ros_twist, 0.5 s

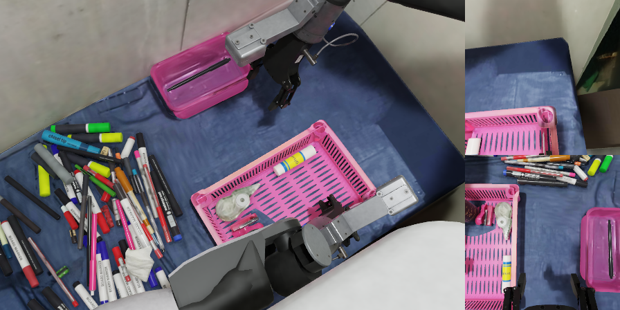R 427 -207 178, 2 42 -91, 100 -4 1, 62. L 183 -231 71, 11 -62 -78, -99 1 -16, 2. Camera 124 51 900, 30 -19 -94, -54 -84 0

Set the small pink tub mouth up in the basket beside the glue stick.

right_twist: {linear: {x: 0.000, y: 0.000, z: 0.000}, angular: {x: 0.00, y: 0.00, z: 0.00}}
right_gripper: {position: 0.062}
left_twist: {linear: {x: -0.002, y: 0.000, z: 0.000}, angular: {x: 0.00, y: 0.00, z: 0.02}}
left_gripper: {position: 0.006}
